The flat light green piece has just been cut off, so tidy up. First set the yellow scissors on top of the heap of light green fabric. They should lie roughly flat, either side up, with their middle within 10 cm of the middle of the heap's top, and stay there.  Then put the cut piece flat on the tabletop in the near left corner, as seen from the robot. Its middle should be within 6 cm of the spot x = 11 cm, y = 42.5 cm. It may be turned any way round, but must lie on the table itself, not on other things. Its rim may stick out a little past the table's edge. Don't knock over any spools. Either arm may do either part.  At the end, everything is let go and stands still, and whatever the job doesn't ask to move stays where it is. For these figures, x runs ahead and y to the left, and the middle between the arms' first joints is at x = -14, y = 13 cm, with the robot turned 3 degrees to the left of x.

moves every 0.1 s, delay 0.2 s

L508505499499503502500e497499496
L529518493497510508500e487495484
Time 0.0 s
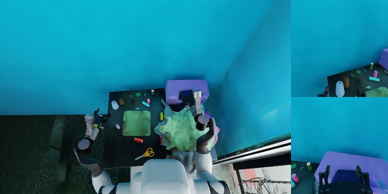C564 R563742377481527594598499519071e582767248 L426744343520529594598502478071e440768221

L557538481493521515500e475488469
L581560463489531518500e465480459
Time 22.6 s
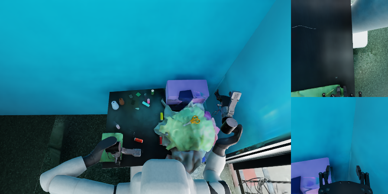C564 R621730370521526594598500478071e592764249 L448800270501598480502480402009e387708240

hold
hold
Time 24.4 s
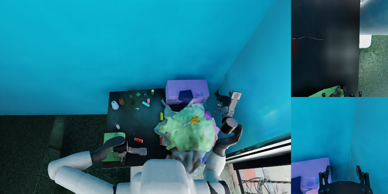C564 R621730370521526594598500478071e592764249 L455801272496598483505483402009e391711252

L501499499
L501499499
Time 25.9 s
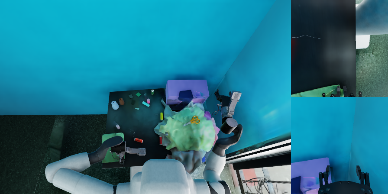C564 R621730370521526594598500478071e592764249 L454799271499598481504481402009e389709248

L493497504
L494497504501499499492
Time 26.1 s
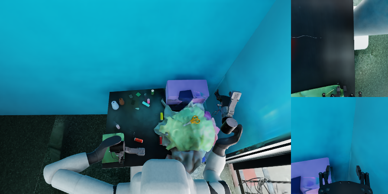C564 R621730370521526594598500478071e592764249 L454798271501598481504480402009e389707247

L494497502500499498492
L493496502
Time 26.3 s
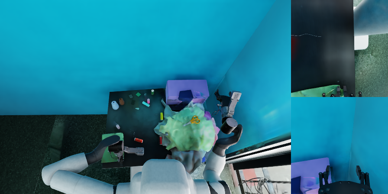C564 R621730370521526594598500478071e592764249 L453798271502598481504481402009e388706246

L494497503500499499492
L494497503
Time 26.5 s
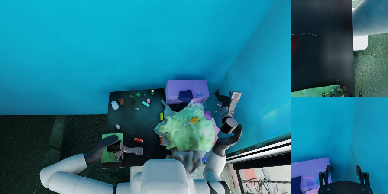C564 R621730370521526594598500478071e592764249 L452797271504598480503480402009e388705244

L494496503500499498492
L494495503
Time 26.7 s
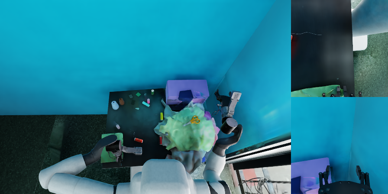C564 R621730370521526594598500478071e592764249 L451796271505598480503480402009e387705243

L494497503
L495497503501499499492
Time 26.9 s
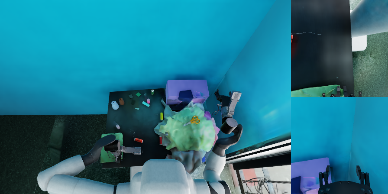C564 R621730370521526594598500478071e592764249 L451795271507598479503479402009e387704241

L496495503500500498492e498492494
L495494502500499498492e498491494
